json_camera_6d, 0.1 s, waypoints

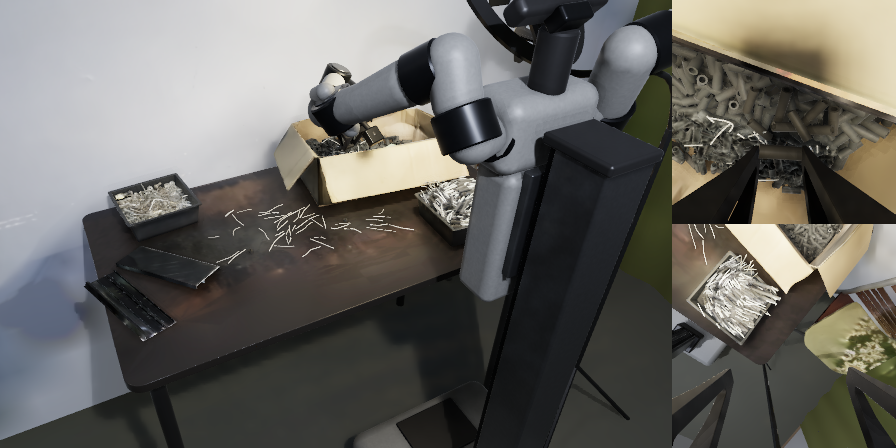R 417 -395 1183, -15 62 77, 36 -69 62, 89. L 34 -221 1461, -8 65 76, -78 43 -45, 31. Camera 814, 0 -81 -58
{"right": {"position": [0.417, -0.395, 1.183], "rotation": [-0.919, -0.374, 0.121, 0.364, -0.691, 0.625], "gripper": 0.089}, "left": {"position": [0.034, -0.221, 1.461], "rotation": [0.621, 0.625, -0.473, -0.780, 0.431, -0.454], "gripper": 0.031}}

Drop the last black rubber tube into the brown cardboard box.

{"right": {"position": [0.417, -0.395, 1.183], "rotation": [-0.919, -0.374, 0.121, 0.364, -0.691, 0.625], "gripper": 0.089}, "left": {"position": [0.038, -0.220, 1.468], "rotation": [0.623, 0.620, -0.477, -0.779, 0.435, -0.451], "gripper": 0.048}}
